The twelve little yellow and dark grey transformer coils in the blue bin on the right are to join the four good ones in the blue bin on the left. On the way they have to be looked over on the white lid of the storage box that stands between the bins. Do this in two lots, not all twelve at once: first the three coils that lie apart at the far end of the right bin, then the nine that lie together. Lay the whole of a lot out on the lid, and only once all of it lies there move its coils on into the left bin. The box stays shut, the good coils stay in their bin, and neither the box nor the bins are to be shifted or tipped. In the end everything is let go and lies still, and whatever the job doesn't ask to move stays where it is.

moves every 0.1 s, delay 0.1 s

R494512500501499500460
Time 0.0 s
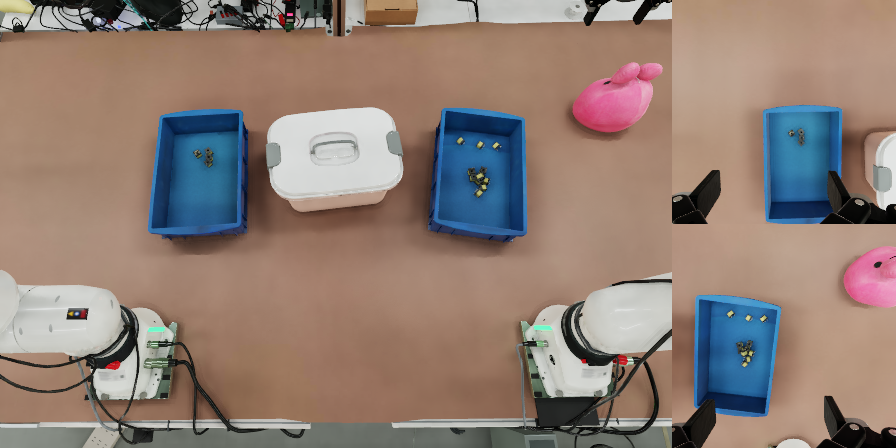C570 R628649400500599488600500501090e634593292 L386644411504600504600496504090e373593290

R488524501502497501460
R477545501504494501460
R468560499506492502474
R463571496507491502490
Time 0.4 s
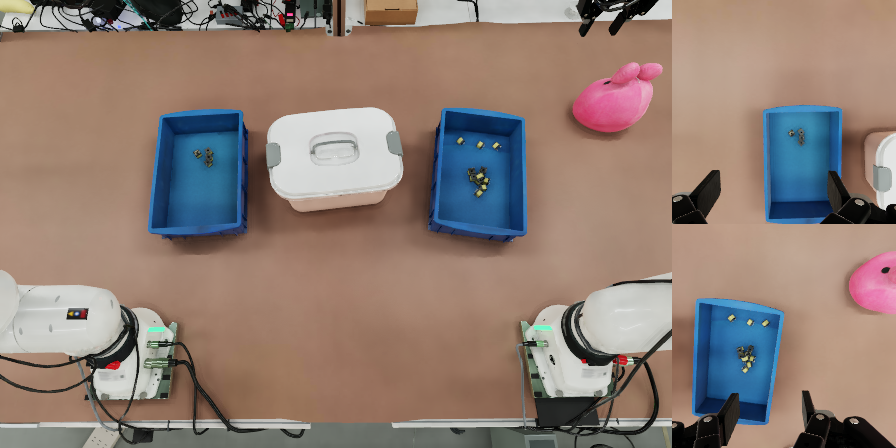C570 R625656403501599489600500503052e633593292 L386644411504600504600496504090e373593290

R461574491507490503500
R462574488508490503500
R463572488508490503500
R464571489508490503500
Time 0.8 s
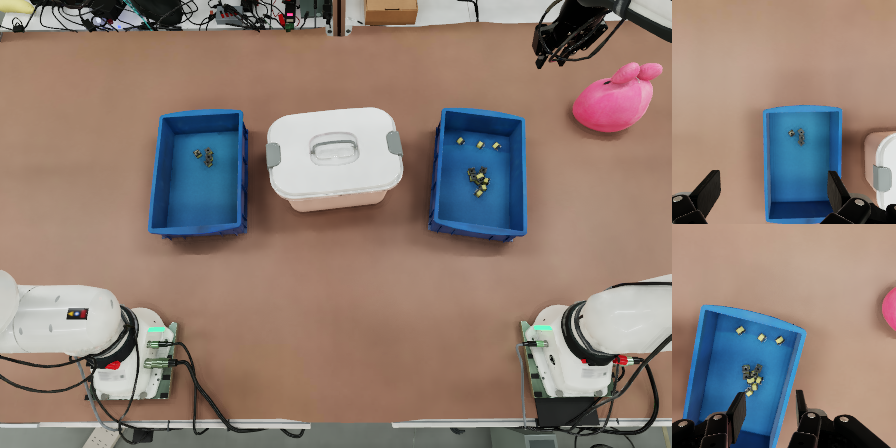C570 R613680405500600496599500513046e632593290 L386644411504600504600496504090e373593290

R464571490508490503500
R465572492508490503500
R466574495508490503500
R467577498508490502500
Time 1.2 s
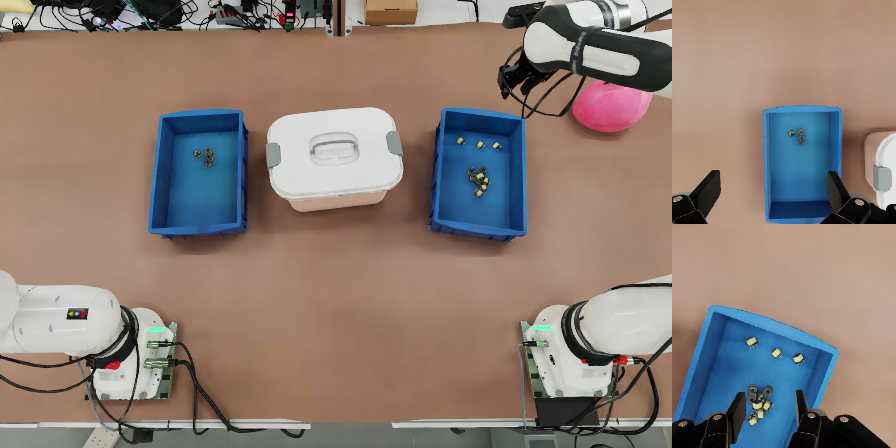C570 R603703403499600504597500523046e630593291 L386644411504600504600496504090e373593290

R469579500507490502500
R473576501507490501500
R477572502507491500500
R485559503506492499500
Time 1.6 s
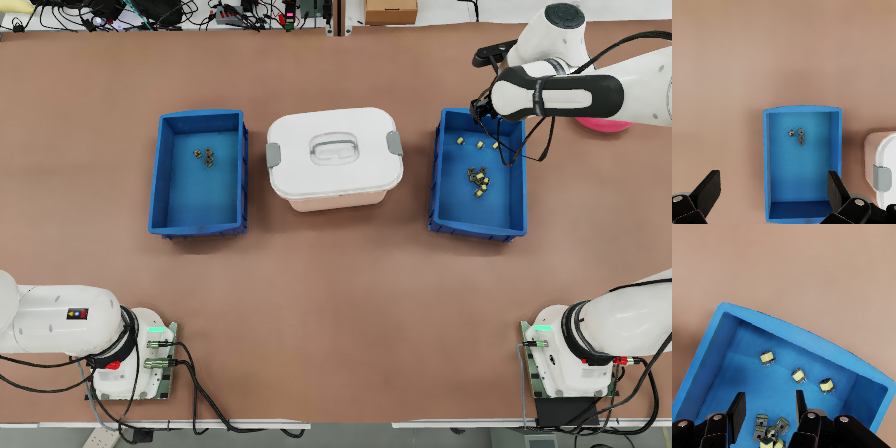C570 R593729402495599511595501532046e627597301 L386644411504600504600496504090e373593290

R490547503504494499500
R495527503503496499500
R498511504502498499500
R499500504
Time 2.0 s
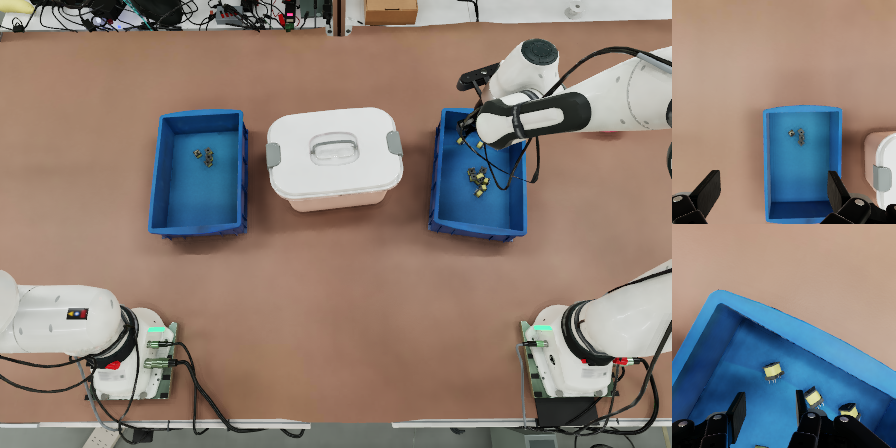C570 R591742402495599513593500536046e624601309 L386644411504600504600496504090e373593290

R499495504
R499494504
R499495503
R499495502
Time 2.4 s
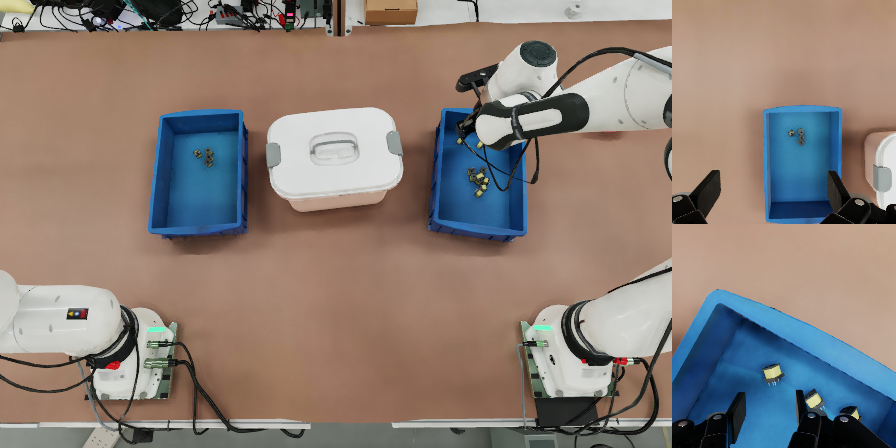C570 R591742402495599514593499537046e624602309 L386644411504600504600496504090e373593290

R500496501
R500497500
R501497499
R501498499
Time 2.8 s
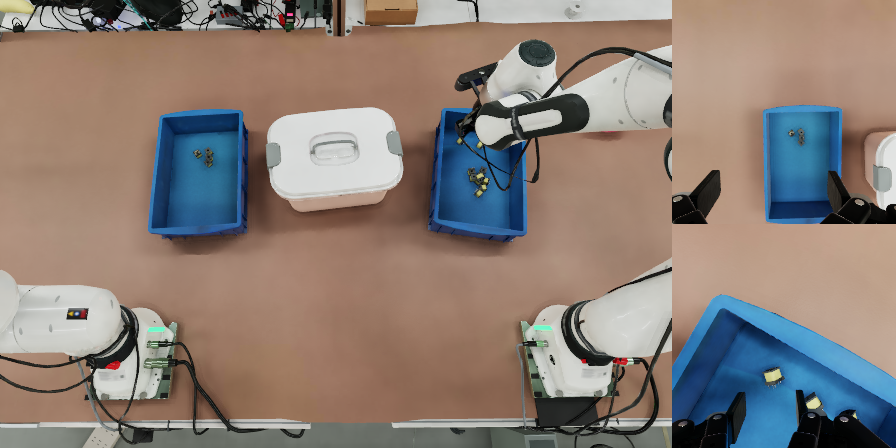C570 R590742403496599514593499538046e624602309 L386644411504600504600496504090e373593290

R501498499
R502499498
R502500498
R502501498
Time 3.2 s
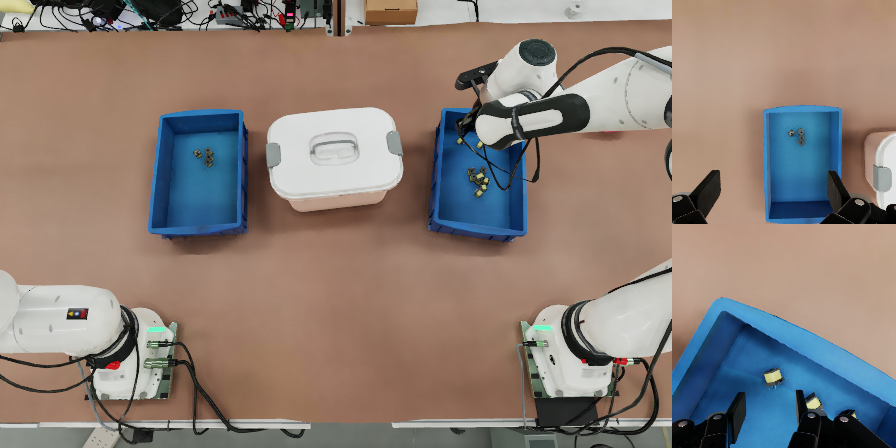C570 R590741403496599515593498537046e624601309 L386644411504600504600496504090e373593290

R501501497
R501501497
R500501497
R501500498
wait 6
R497511505
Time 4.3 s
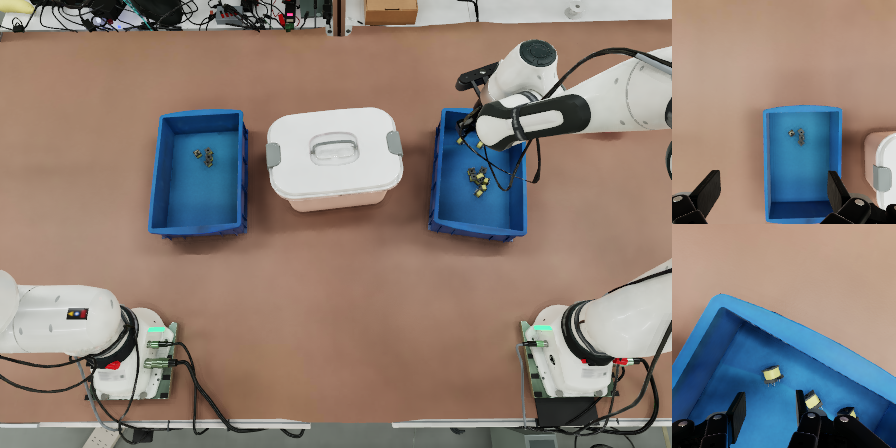C570 R591741403496599515593498537046e624602309 L386644411504600504600496504090e373593290

R495521510500499500500
R495533511
R494544512500498500500
R494546513
R493543513
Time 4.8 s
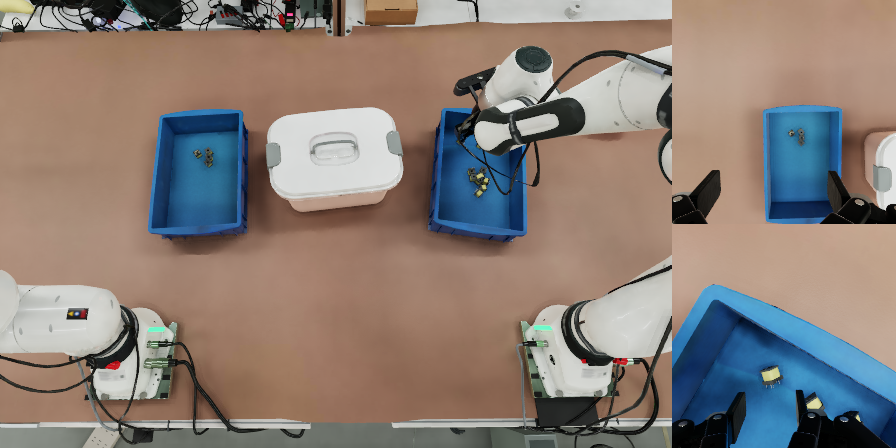C570 R591747402496599514592498539046e623603312 L386644411504600504600496504090e373593290

R494531512
R495519511
R495511510
R495507510
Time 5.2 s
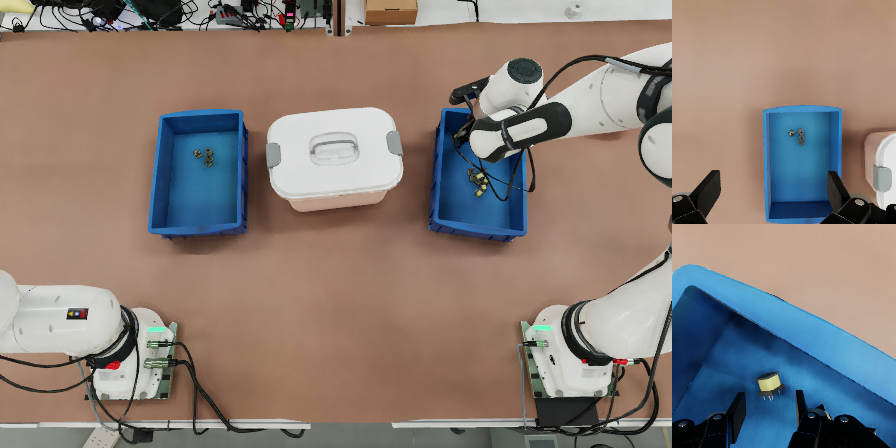C570 R591754402496599514592498539046e622607317 L386644411504600504600496504090e373593290

R495506510
R495507509
R496507509
R496507508
R497507507
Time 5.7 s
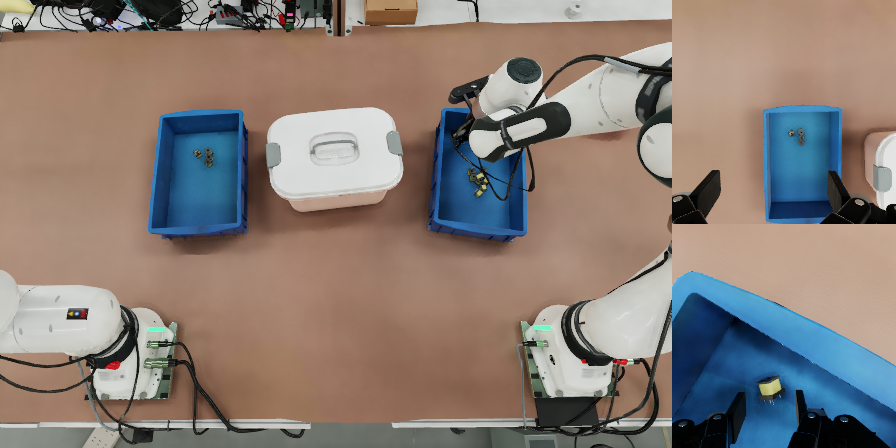C570 R590754403496599514592498539046e622608317 L386644411504600504600496504090e373593290

R498506505
R499503502
hold
R501498499
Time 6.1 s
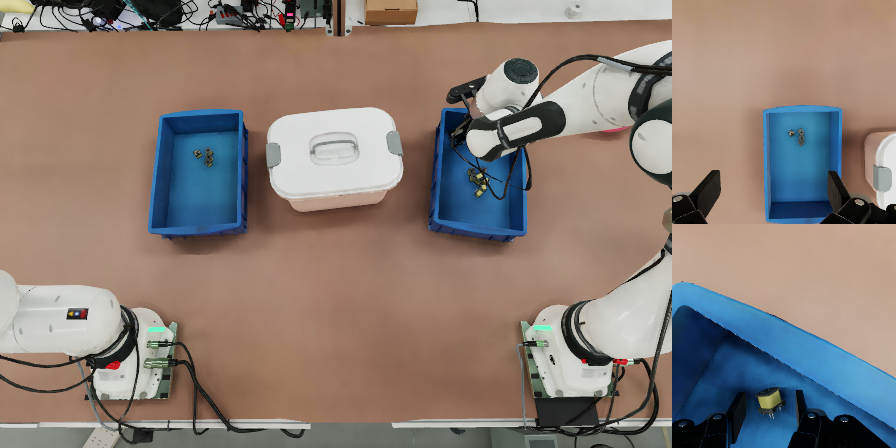C570 R589757405496599514592498539046e621609320 L386644411504600504600496504090e373593290

R501497499
R501497499500500500460
R501497498500500500460
R501497498500500500460
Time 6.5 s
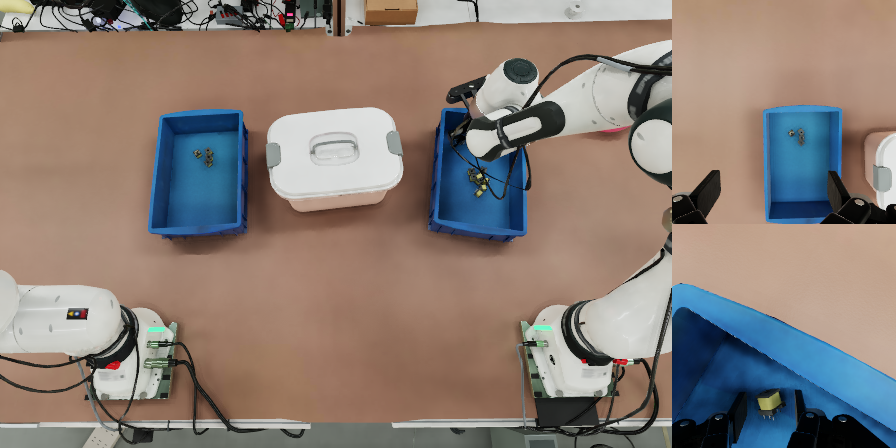C570 R589757405496599515592498539036e621610320 L386644411504600504600496504090e373593290

R501497498500500500472
R501497498500500500483
R501497498500500500483
R501497498500500500483
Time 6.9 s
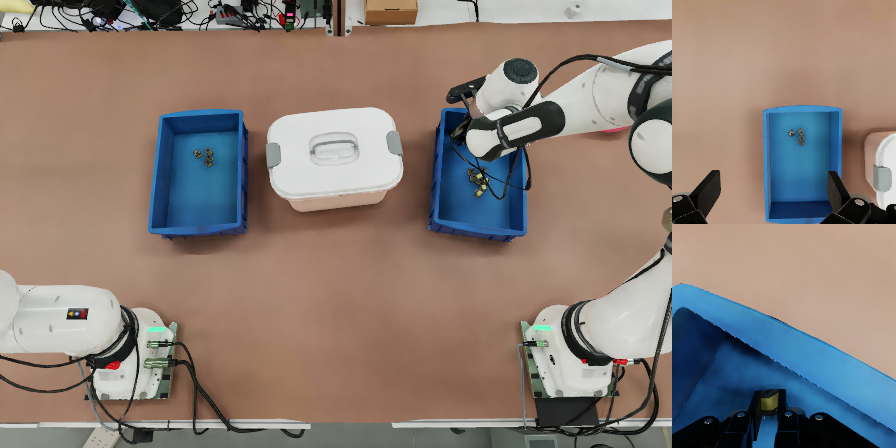C570 R589756405496599515592498539018e621609320 L386644411504600504600496504090e373593290

R501498498
R501498498
R501499497
R501500497
R501500497
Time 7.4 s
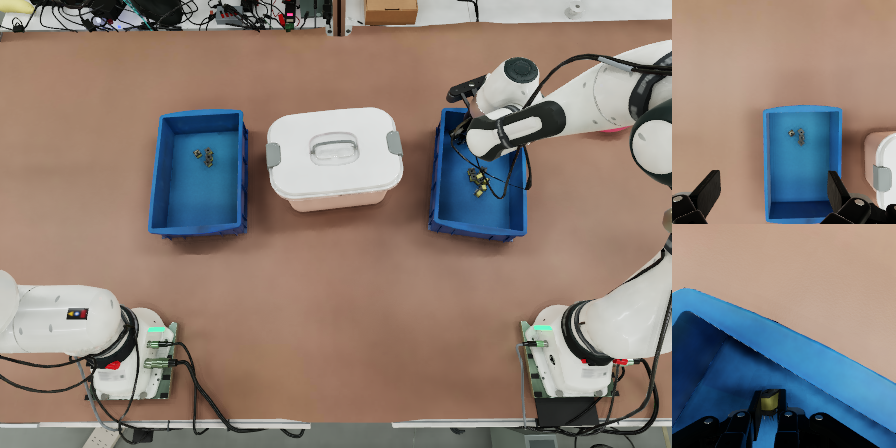C570 R589756406496599515592498539018e621609319 L386644411504600504600496504090e373593290

R501500497
hold
hold
hold
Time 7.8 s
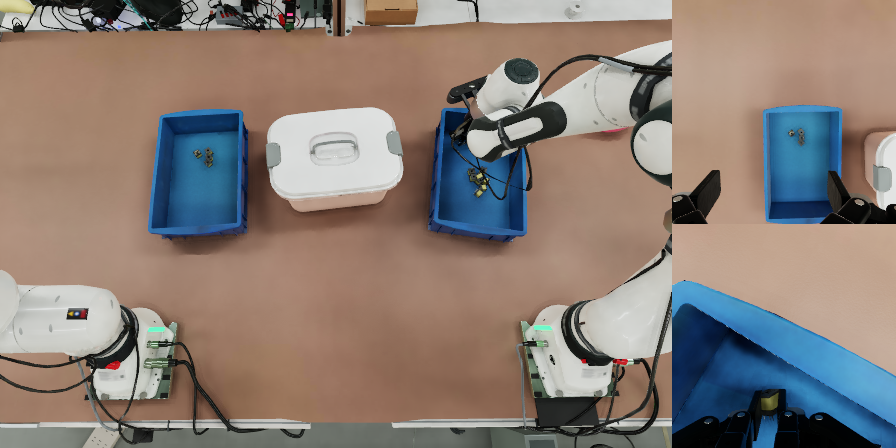C570 R589756405496599515592498539018e621609319 L386644411504600504600496504090e373593290

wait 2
R499488500
R498476500
R493455497500494500490
R487438492499489500490
R474426484498481500490
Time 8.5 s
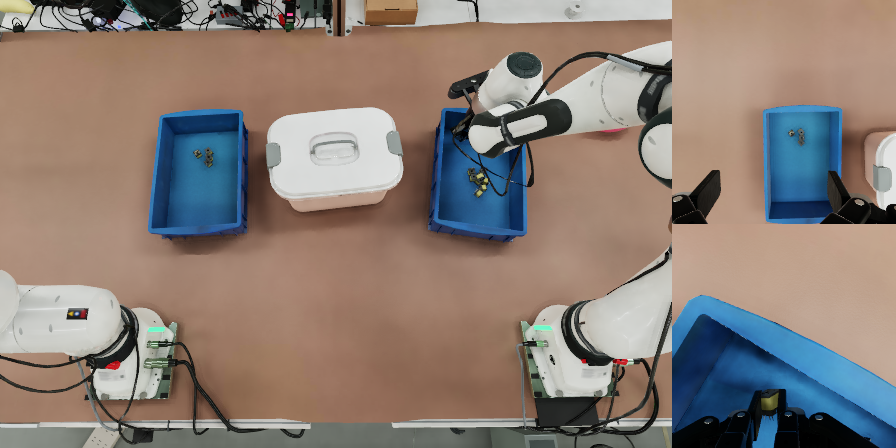C570 R589749405496599515591497541017e622606315 L386644411504600504600496504090e373593290

R465422478497477500490
R453427472497474500490
R445434469497473501490
R435446467497473502490
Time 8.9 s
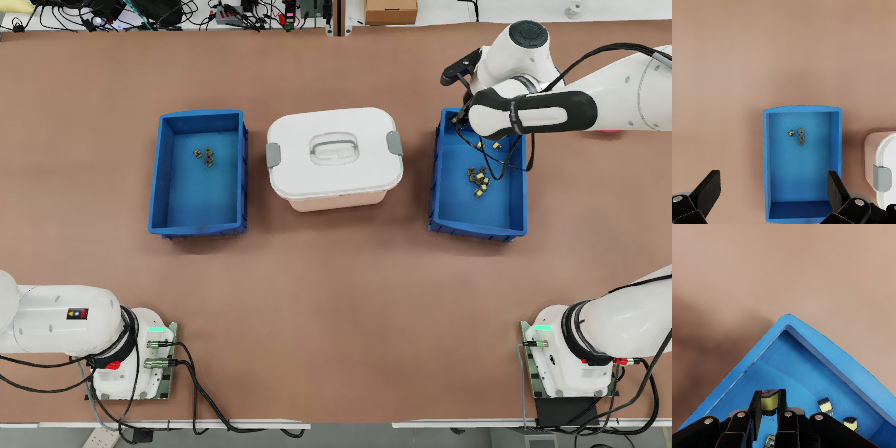C570 R579727400496599513580495560017e624598301 L386644411504600504600496504090e373593290

R428454467496473502490
R421463466496473502490
R417469466496472503490
R413475466496472503490
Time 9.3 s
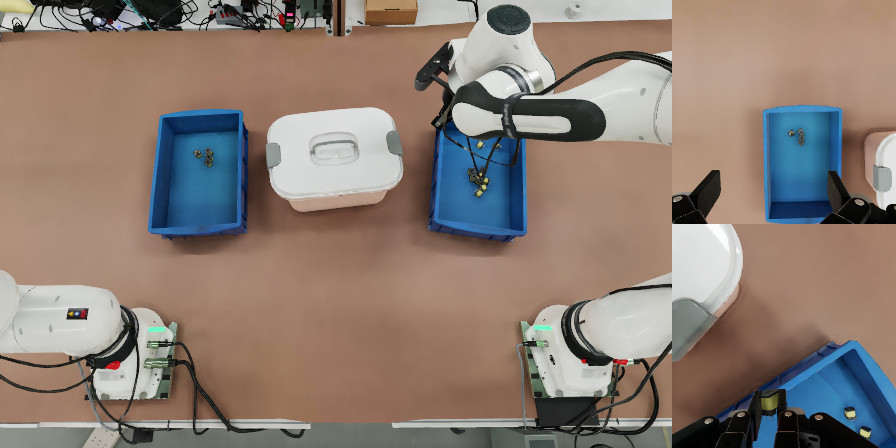C570 R560712389494599511562495579017e623594292 L386644411504600504600496504090e373593290

R412480465496472504490
R411485465496472504490
R408491466495472504490
R406499467495472504490
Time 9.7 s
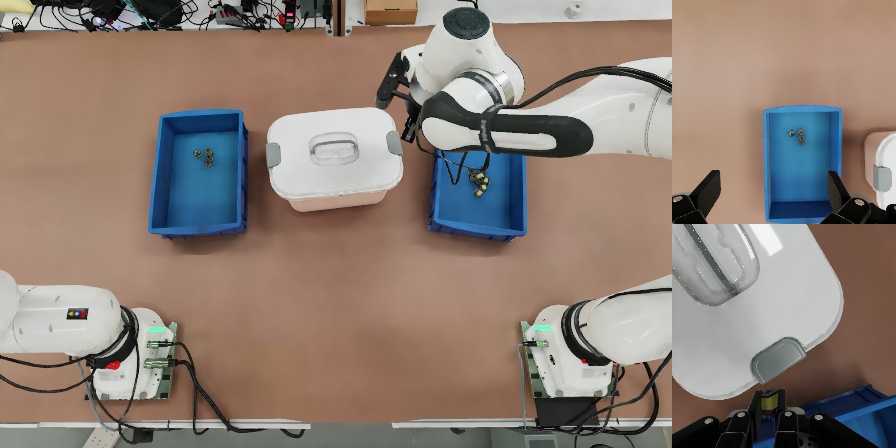C570 R537705377492599509538495592017e619595290 L386644411504600504600496504090e373593290

R405505469495472504490
R406513471495472504490
R408519473496472503490
R418525478496475503490
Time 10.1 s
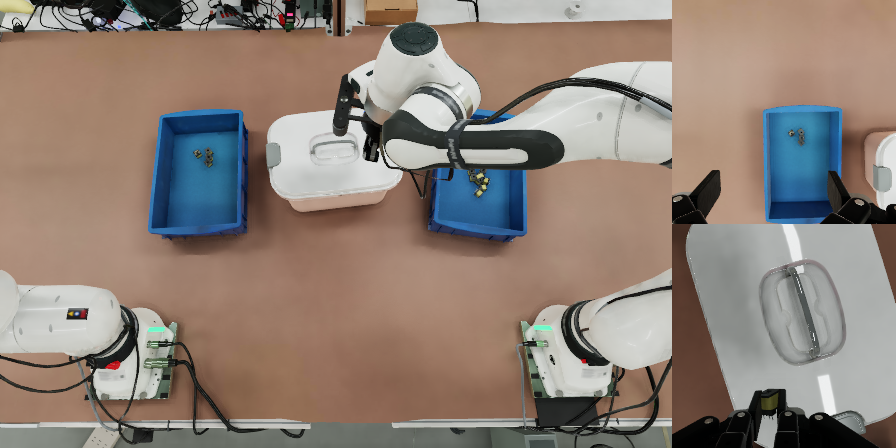C570 R513704364487599504513497599017e613598295 L386644411504600504600496504090e373593290

R427530481497478503490
R445532490497485502490
R459531496497490502490
R471524502498494502490
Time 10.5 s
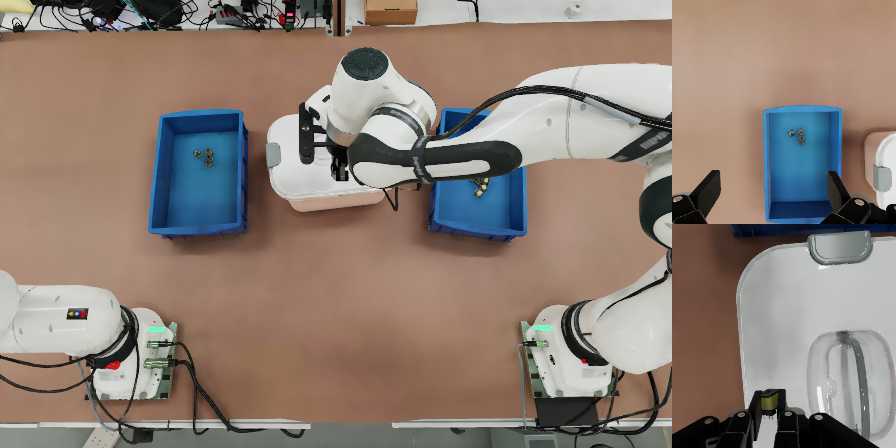C570 R496712357487599501494499600017e605604302 L386644411504600504600496504090e373593290

R478517506498496503490
R482511507499497503490
R484508507499498503490
R485507506499498503490
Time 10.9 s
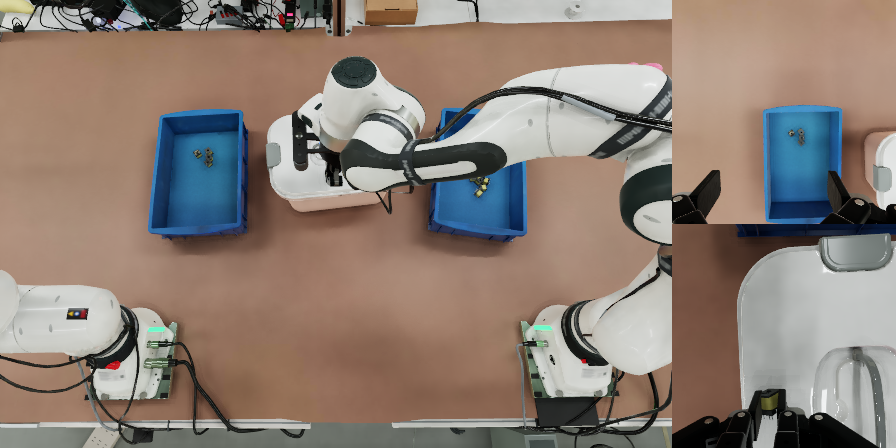C570 R494716356487599499492500600017e602607305 L386644411504600504600496504090e373593290

R485507506499498503490
R485507506499498503490
R485507506499498503490
R485507506499498503490
R486507505499498502490
R489505503
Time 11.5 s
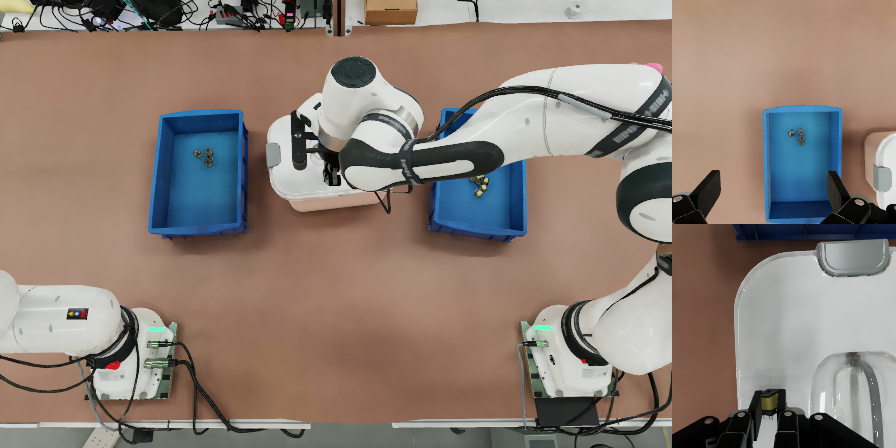C570 R492717357486599499491500600017e602608306 L386644411504600504600496504090e373593290

R493502502
R497499500500499501516
R500497499500500500516
R503497499500500500516
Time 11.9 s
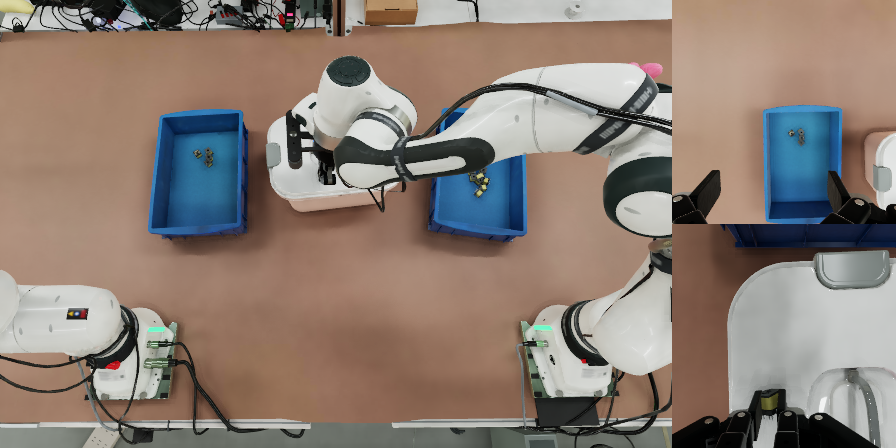C570 R489719358484599498490501600021e600610309 L386644411504600504600496504090e373593290

R503497498500500500507
R504498498
R504498498
R504498498
R504498498
R504498498
R504498498
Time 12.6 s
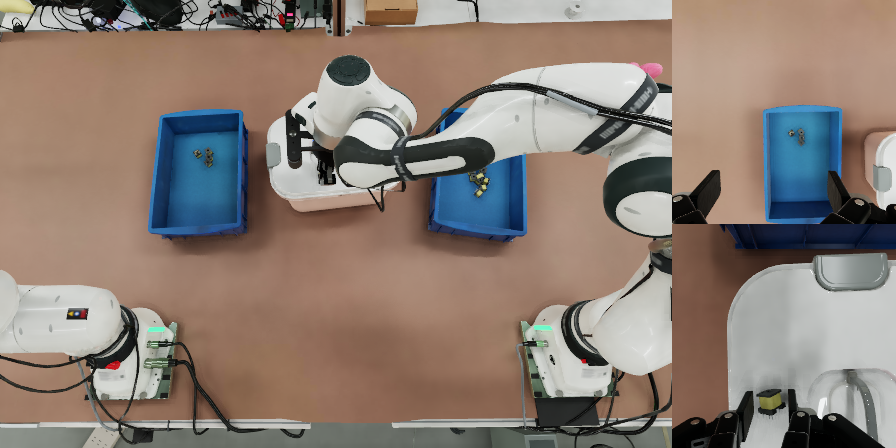C570 R489718358484599498490500599033e600610308 L386644411504600504600496504090e373593290

R504499498
R504500498
R503500498
hold
